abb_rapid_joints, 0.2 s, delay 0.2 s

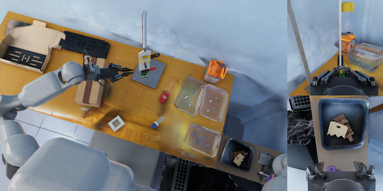R joints 26 -12 -71 80 -9 14 -72, 281 -722 98, 3 -14 -99, 100 -6 4, 80. L joints 24 -38 15 -112 -50 36 15, 509 17 235, 49 -76 -43, -84 -54 -2, 13. Camera 123 -169 1282, 26 9 -96, 31 -95 0
T_ROB_R: MoveAbsJ [26.0,-12.0,-71.0,79.5,-9.0,14.1,-72.5], vmax, fine, tool0;
T_ROB_R: g_MoveTo 79.7;
T_ROB_L: MoveAbsJ [24.4,-38.4,14.7,-112.4,-50.4,35.7,15.1], vmax, fine, tool0;
T_ROB_L: g_MoveTo 13.4;

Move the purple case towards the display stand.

T_ROB_R: MoveAbsJ [19.9,-11.0,-73.2,71.3,-22.2,29.9,-56.4], vmax, fine, tool0;
T_ROB_R: g_MoveTo 80.4;
T_ROB_L: MoveAbsJ [20.6,-38.2,20.2,-111.1,-52.5,33.9,12.8], vmax, fine, tool0;
T_ROB_L: g_MoveTo 13.1;
